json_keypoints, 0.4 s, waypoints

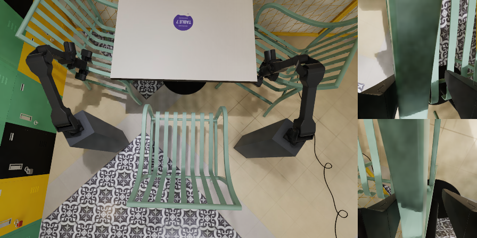R 430 -467 -182, 30 5 -95, -85 47 -24, 45. L 427 617 -183, 28 -11 -95, 92 -26 30, 48. Camera -142 11 1004, 21 1 -98, 4 -100 0
{"right": {"points": [393.6, -473.0, -67.7, 457.0, -482.8, -174.1, 402.2, -452.2, -189.9]}, "left": {"points": [393.7, 629.6, -68.5, 458.0, 607.8, -173.0, 396.0, 625.5, -193.1]}}

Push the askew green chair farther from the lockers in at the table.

{"right": {"points": [379.3, -468.4, -67.1, 443.9, -477.7, -173.0, 387.8, -447.4, -189.5]}, "left": {"points": [417.0, 610.2, -63.9, 484.5, 591.3, -166.9, 423.0, 606.8, -188.3]}}
